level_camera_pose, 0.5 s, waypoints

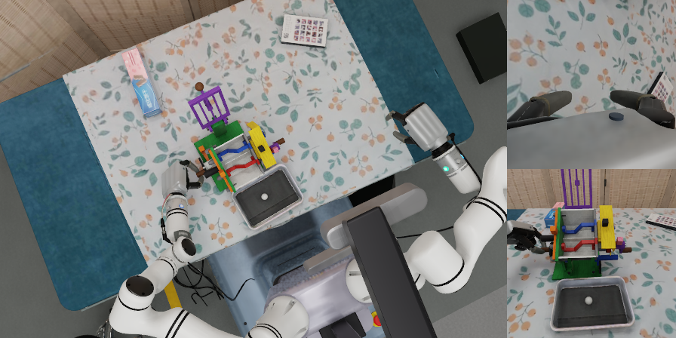R 382 1185 248, -56 81 16, -51 -49 70, 40, tips -11 66 131, -10 129 138, -17 87 81, -34 86 77, -53 91 74. L -157 1320 127, 66 74 16, -50 26 83, 14, tips -5 76 132, -3 115 139, 7 85 85, 25 87 81, 44 93 78. Camera 1385, 0 99 11, 100 0 0
R596796312444581516449451570040t500500500i500500500m500500500r500500500l500500500 L461830282566574516450526583014t500500500i500500500m500500500r500500500l500500500

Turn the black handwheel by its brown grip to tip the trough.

R596796312444581516449451570045 L462832280565574517450526583000
